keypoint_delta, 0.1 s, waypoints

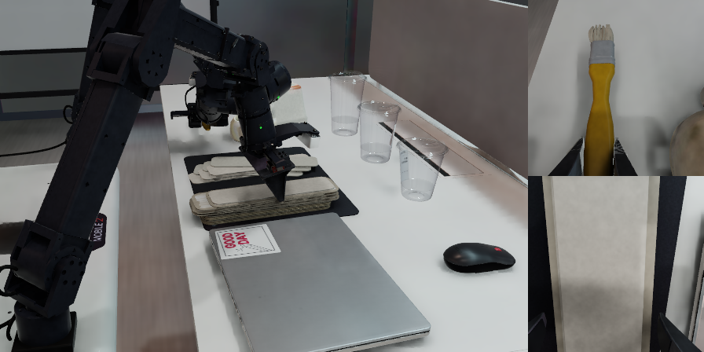R 15 427 930, 23 97 7, 30 0 -95, 80. L -142 433 1309, -17 58 80, 98 1 20, 22. Camera 475, 0 40 92, 100 0 0

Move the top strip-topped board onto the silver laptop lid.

R500499500502501496498501505 L500499500478500496520500504
